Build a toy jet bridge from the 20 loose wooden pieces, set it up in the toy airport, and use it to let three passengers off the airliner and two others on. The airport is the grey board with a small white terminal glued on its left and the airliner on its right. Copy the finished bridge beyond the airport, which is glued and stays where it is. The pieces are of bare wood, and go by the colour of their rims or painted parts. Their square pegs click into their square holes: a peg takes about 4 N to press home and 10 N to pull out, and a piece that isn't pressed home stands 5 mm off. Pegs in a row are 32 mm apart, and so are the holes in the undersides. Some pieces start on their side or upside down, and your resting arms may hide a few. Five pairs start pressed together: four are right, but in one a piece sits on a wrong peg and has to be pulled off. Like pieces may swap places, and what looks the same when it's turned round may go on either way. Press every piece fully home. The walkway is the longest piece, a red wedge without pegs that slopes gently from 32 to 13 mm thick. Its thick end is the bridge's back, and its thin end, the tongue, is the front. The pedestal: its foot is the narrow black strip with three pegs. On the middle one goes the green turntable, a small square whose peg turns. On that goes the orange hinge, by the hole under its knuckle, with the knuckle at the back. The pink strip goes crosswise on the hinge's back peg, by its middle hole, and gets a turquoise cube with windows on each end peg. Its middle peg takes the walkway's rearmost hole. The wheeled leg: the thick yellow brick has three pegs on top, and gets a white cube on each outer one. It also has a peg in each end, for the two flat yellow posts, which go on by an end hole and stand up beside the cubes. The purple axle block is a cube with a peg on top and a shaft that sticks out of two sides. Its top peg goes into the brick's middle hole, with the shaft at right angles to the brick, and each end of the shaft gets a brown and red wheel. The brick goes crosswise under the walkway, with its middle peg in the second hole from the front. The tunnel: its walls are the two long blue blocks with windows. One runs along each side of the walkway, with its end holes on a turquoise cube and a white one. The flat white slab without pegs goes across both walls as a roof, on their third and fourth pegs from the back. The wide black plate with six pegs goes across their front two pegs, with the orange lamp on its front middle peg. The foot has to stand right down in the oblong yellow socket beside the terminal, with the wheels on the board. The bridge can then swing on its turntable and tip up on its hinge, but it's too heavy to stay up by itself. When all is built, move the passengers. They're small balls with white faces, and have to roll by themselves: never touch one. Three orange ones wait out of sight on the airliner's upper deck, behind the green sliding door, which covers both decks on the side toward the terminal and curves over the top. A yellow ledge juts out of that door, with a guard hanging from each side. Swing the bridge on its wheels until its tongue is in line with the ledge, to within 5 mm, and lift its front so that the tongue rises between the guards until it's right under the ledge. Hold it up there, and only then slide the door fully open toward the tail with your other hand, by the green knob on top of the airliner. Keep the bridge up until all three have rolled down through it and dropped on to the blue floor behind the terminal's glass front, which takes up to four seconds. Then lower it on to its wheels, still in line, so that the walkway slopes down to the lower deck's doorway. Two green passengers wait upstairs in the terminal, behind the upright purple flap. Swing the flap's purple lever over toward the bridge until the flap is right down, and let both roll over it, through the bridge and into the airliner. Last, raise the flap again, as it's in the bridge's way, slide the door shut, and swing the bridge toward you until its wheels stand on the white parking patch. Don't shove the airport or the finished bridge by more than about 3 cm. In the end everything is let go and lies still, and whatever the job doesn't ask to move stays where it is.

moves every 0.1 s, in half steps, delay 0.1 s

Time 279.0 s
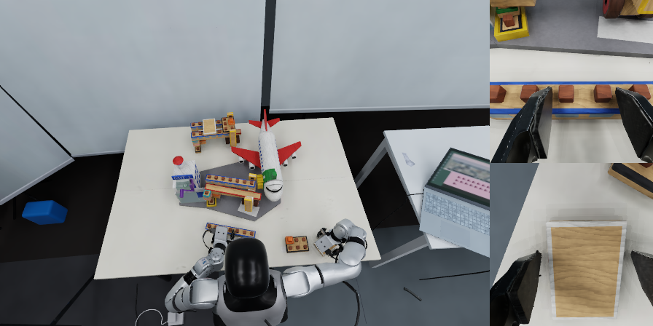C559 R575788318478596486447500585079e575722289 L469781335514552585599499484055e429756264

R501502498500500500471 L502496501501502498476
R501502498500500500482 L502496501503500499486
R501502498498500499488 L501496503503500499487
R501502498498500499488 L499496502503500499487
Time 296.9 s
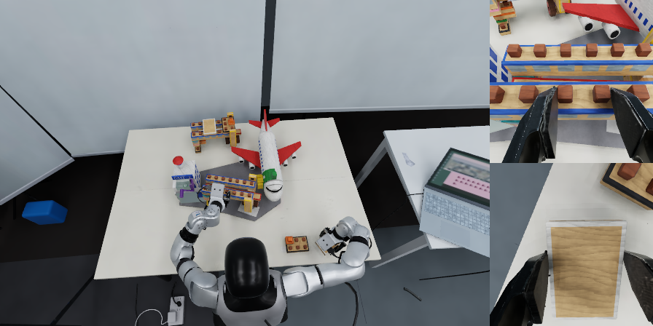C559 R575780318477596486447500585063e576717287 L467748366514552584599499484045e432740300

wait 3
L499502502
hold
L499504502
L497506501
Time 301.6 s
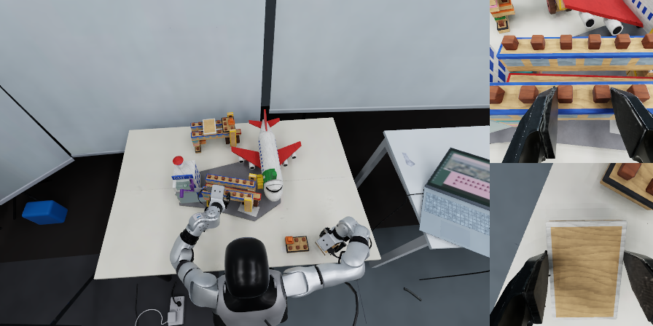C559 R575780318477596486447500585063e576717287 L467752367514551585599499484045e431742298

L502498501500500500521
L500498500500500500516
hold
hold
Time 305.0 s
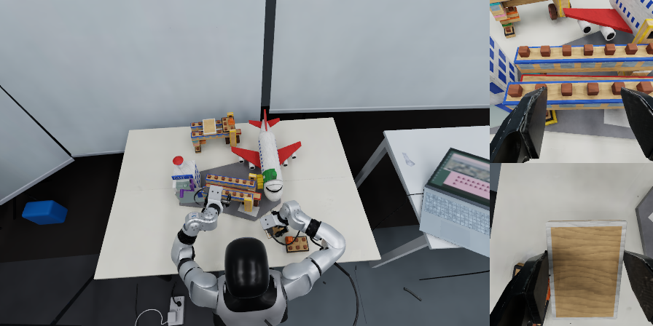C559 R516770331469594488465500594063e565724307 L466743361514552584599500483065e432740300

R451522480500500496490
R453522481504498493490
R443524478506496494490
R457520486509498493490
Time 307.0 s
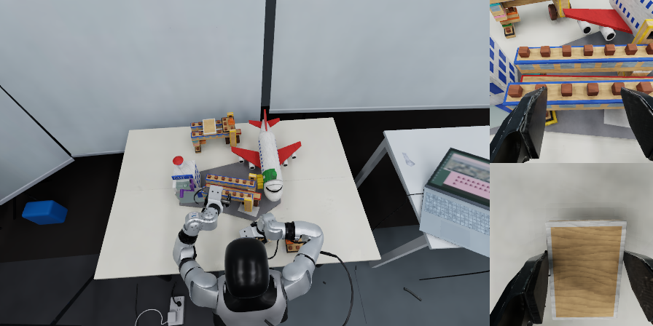C559 R500783324476596489466502594063e550733316 L466743361514552584599500483065e433741300

R496498500
hold
hold
hold
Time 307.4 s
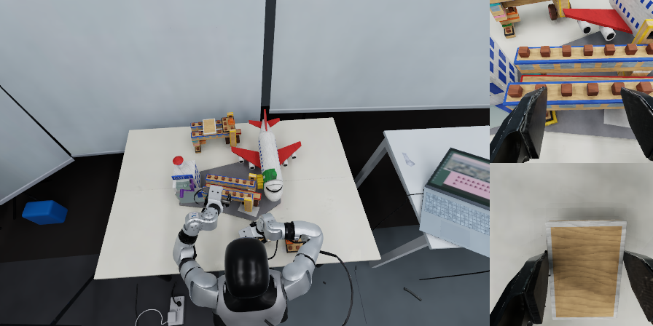C559 R500782324475596490465501594063e550733316 L466743361514552584599500483065e433741300

hold
R499516502
R499532502
R501532503
R503524502
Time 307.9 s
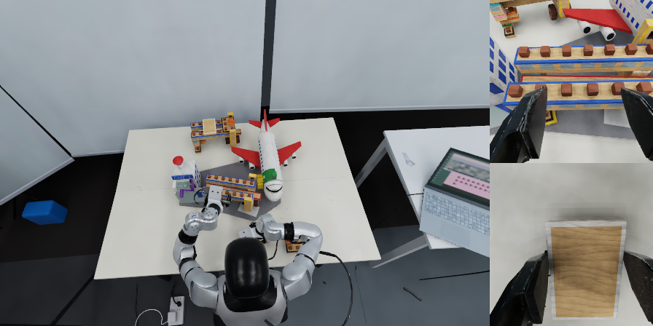C559 R499785324475596490464500593063e550734316 L466743361514552584599500483065e433741300

R502516501
R503514499
R501510498
R503506499
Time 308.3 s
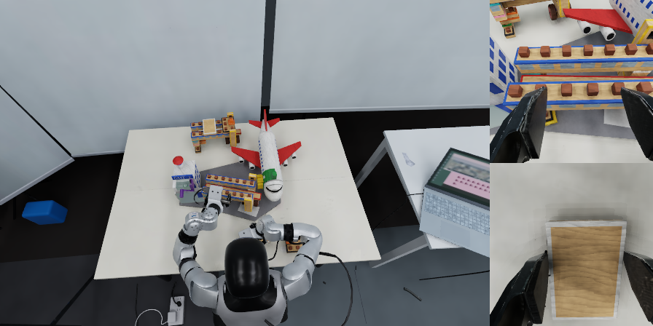C559 R499787324475596491464500593063e550736315 L466743361514552584599500483065e433741300

R503504499
R503504499
R503504499499502502517
R503502499499502502517
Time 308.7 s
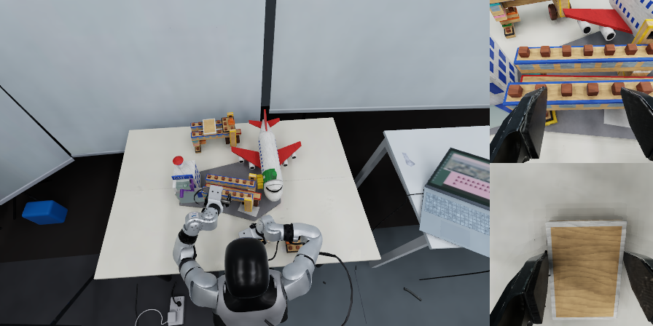C559 R499788324475596490464500593065e550736315 L466743361514552584599500483065e433741300

R502500501500502500513
R498498503
R499498502
hold
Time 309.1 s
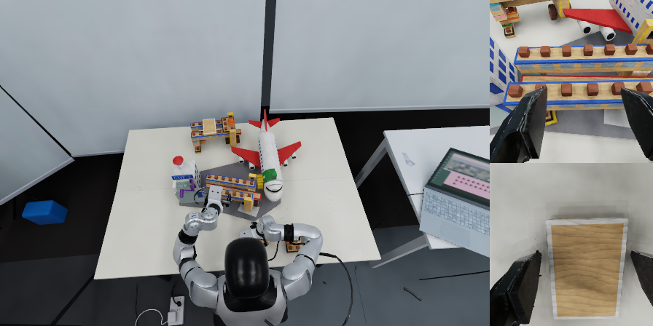C559 R500788324475596490465501594079e550736315 L466743361514552584599500483065e433741300

hold
R502472501 L517514482496514502515
R505446503 L534530467495528504515
R523432485507498504500 L544534457494538506509
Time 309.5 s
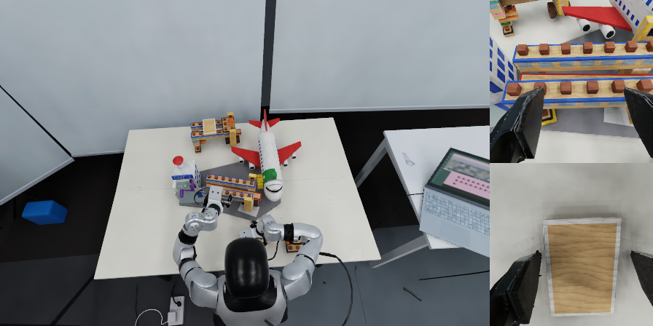C559 R500786325475597492466499594079e551735315 L467744360517553583598500480074e433742300

R538438467514498508500 L542530457496536507500
R539450462515498509500 L531522467499528506500
R538458455514498515500 L532524466496528507500e480494486
R545462455513500522500 L535526465496530507500e479490485
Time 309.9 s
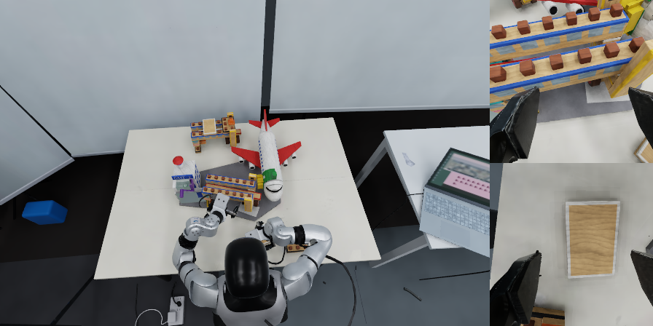C559 R506776321471596499466491593079e559729311 L473750353531556576592502461078e432744297

R545468459511500521500 L534526467494528506500
R526466471500500528500 L542530460495532504500
R511470469483500536500e548408419 L541536454494534506500
R505480475471502541500e530436430 L545542448493540508500
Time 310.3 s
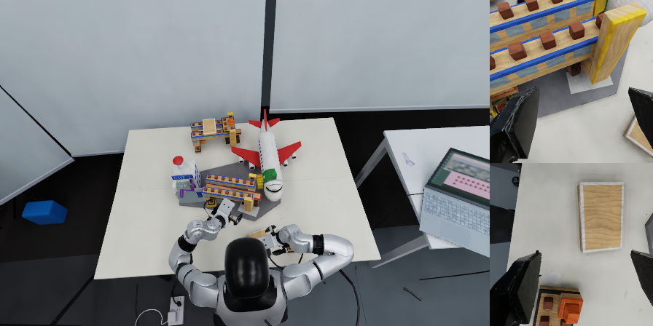C559 R515771316461592504470483594079e571720298 L479755347542560568584502446078e430743295

R505476496471506541500 L549542448493542508500e490494494
R511482497468508539500 L549542448493542508500e489488496
R523484504466510533500 L549544448493542508500
R547492511468516530500 L552540447492542505500
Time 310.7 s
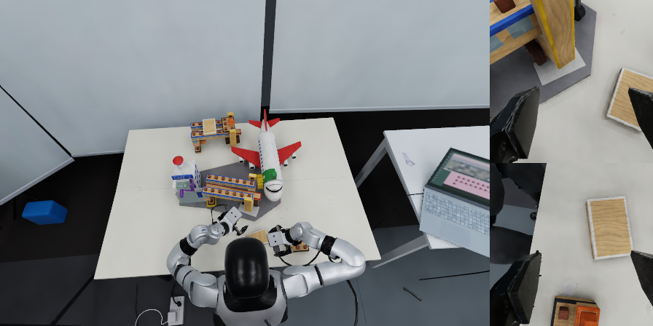C559 R517768315442581492476493597079e575712289 L487762338554565553569502427078e429743294

R566502514467520525500 L546540450493540508500
R558506509477518515500 L533526464497528505500
R557508513486516515500 L530524469497526505500
R564514510491514515500 L530522469496524502500
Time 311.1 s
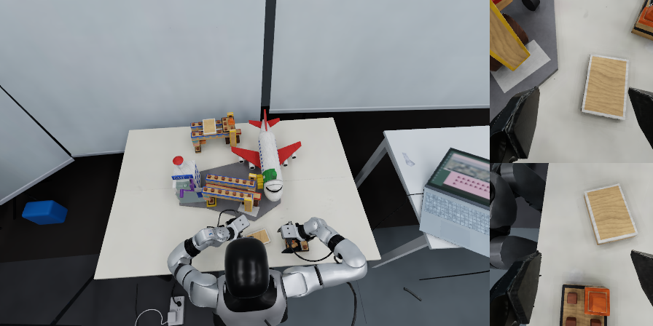C559 R526768317431571485484505599079e575711287 L493768331561569539552501415078e429744295

R575518514493516517500 L533524468496526502500
R555512509496512511500 L523518477496518502500
R544510508501508517500 L521522484499514502500
R539510505506506522500 L521528489499512502500
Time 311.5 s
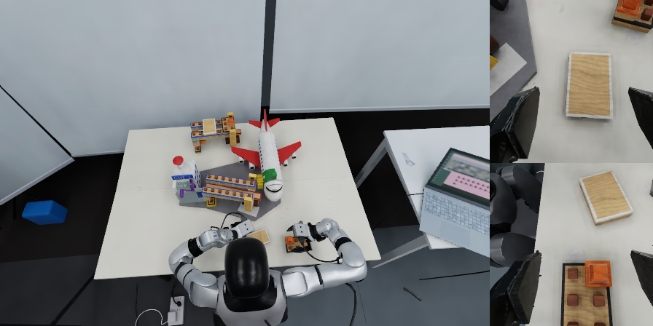C559 R535770318425565488489507599079e576714286 L497772326564571529541500409078e431744296

R539510505506506525500 L519530491499510502500
R535506504504504516500 L515524490497508501500
R526510504503504511500 L510512494
R521514501501504505500 L504504498
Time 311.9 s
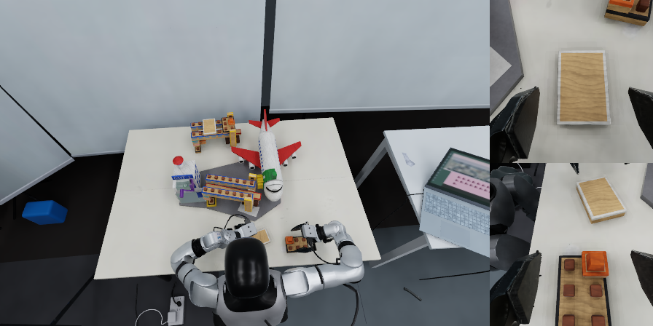C559 R539772319417554490489502599079e576721286 L500776325565572525537500407078e432745296

R518516501501506505500 L504500498
R517516499500504504500
R517516499500504504500
R519516500501504505500
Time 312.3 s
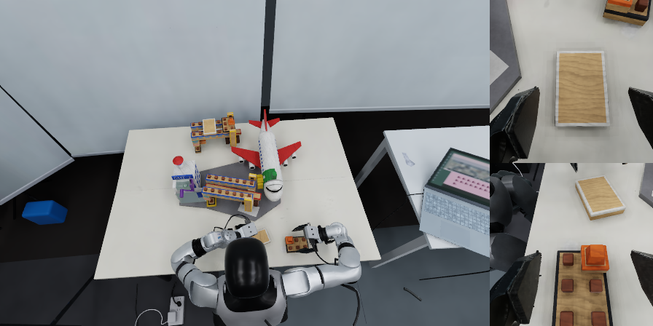C559 R541774319414551491489500599079e575726286 L500776325565572525536499407079e432745296

R515510502501504503500
R511504502
R510500499
R508500498
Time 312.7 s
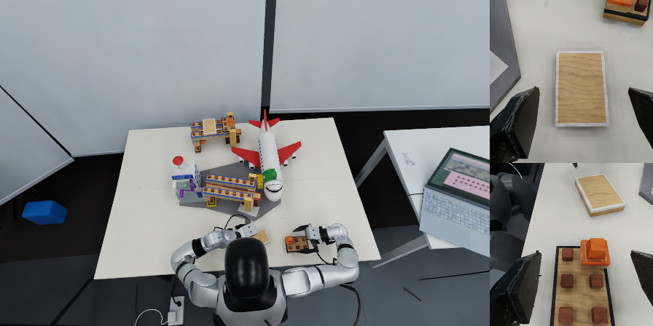C559 R542776319413549492489498599079e575729287 L500776324565572525536499407079e432745296

R510500499
R510500499
R507500500
R505502499
R504502498
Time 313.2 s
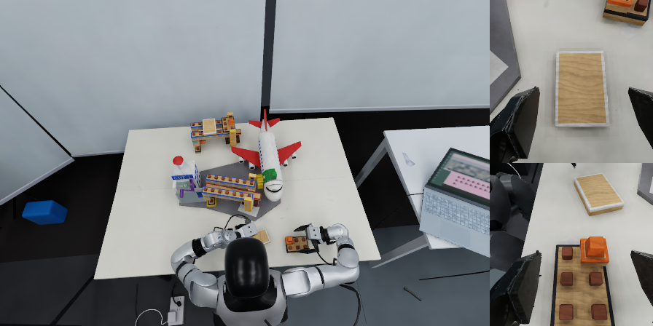C559 R542776320413549492491499600079e575728287 L500776324565572525536499407079e432745296

hold
hold
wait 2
R500522500 L508520502
R502544501 L516540505
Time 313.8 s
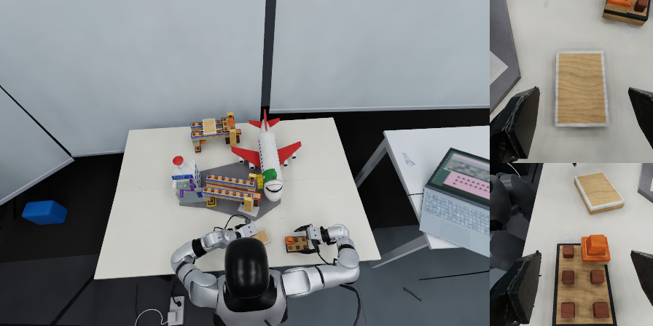C559 R543776319413549493491499600079e575729287 L501776324566571524536499407079e432746296

R502558501 L518554508
R504558498497500498500 L515556509
R505544499 L512544507
R504534498 L509534505
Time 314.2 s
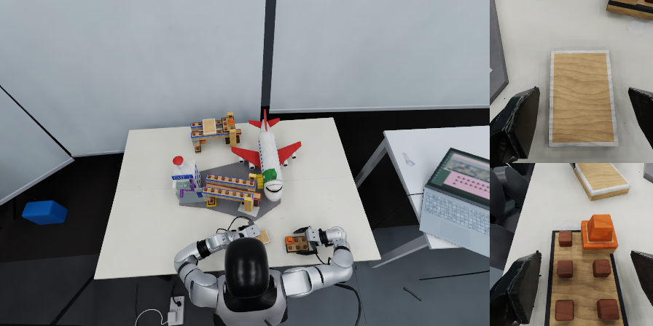C559 R543784320413549493492500600079e572737288 L504784325566571524536499407079e435748296

R502520497 L503520502
R499510497 L502510501
R498504499 L500504500
R496502500 L498504499
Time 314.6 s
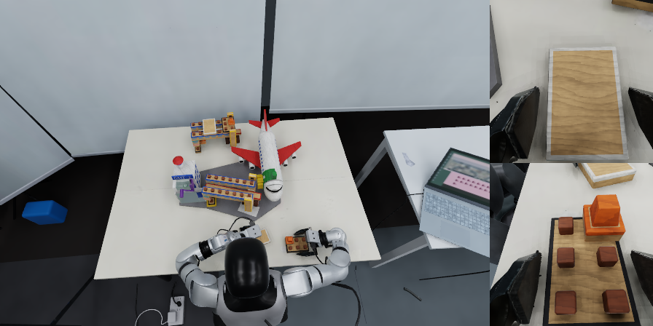C559 R544787319413550493492501600079e570740289 L505787326566571525536500407079e436749295

R493502500502498501472 L498504499500498500471
R493500500502498501472 L501502498500498500471
R496500500500498500482 L500502500500498500482
R497500498500498500488 L500502500500498500488
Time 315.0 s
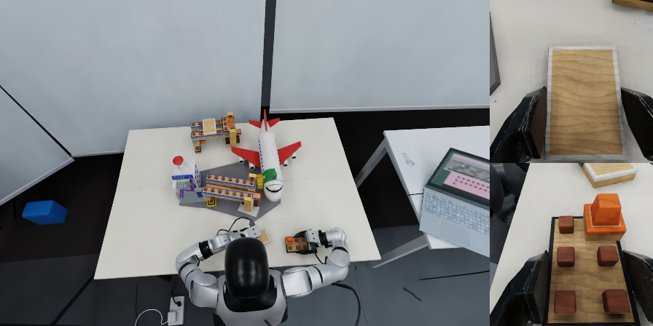C559 R544788319414550492492500600063e570740289 L505787326566571525536499407063e436749295

R498500499500500500488 L498502499500500500488
R500500500500500500488 L498502499500500500488
hold
hold
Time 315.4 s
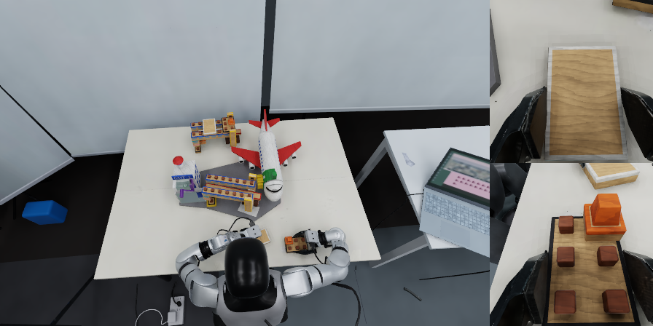C559 R543788319414550492491500600063e570740289 L505787326566571525536499407063e436749295

R500468500 L498470496498498499490
R500436500 L496438495
R496444500 L480422483499492490490
R486470504500500507490 L463424476503484483490
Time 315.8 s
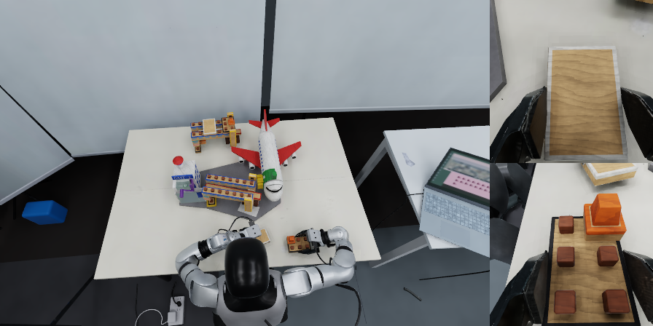C559 R545782319415552492491501600063e573735288 L504782325565571526538499407063e435749295

R490492506 L452432467503480479490
R497496505 L456422483508480479490
R498496503e499492509 L456418504508480482490
R500496504e499492509 L456418516508480482490
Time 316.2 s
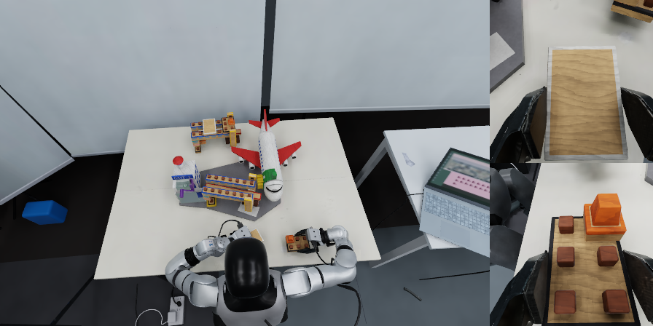C559 R543780319414550492491501600063e574732287 L495772321568565535549496413063e427747287

L459424527507480483490
R504502498 L461428538508480486490
L464428549507480488490
L471450537505484491490
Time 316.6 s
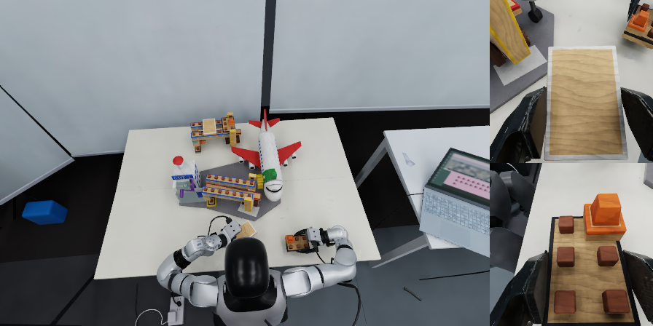C559 R543780319413549492491501600063e574732288 L488760326568558546558495419063e422742284

L471452541504484493490
L470450547506484494490
L463442559506480494490
L470460543503484495490
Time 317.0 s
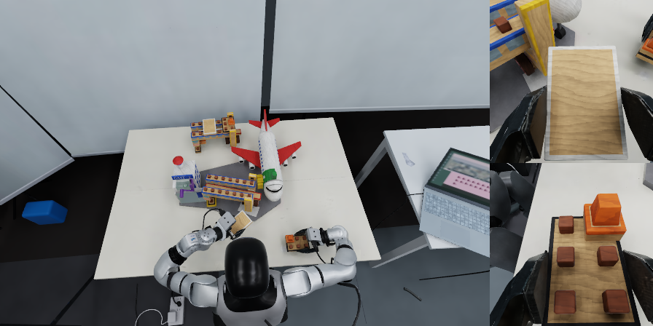C559 R543780319413549492491501600063e574731288 L484751333565553553565496424063e421738285

L471460545503484495490
L468454551505484496490
L462442564506480497490
L468458546504484498490
